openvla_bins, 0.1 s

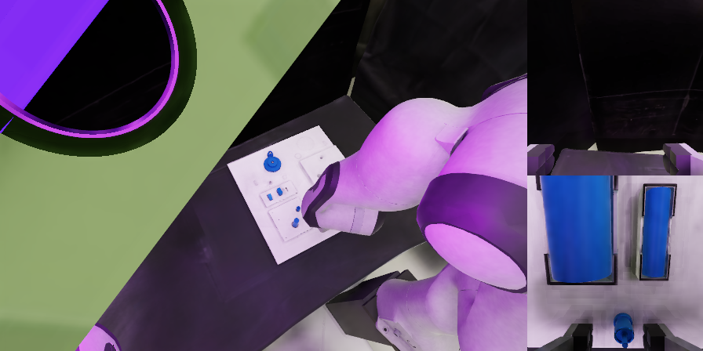R 250 141 817, 7 60 80, 90 -39 22, 37. L -303 43 337, -48 -37 79, 83 -48 28, 78. Camera 813, 0 -46 -89

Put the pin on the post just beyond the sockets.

128 128 128 128 128 128 124 128 128 128 128 128 128 255
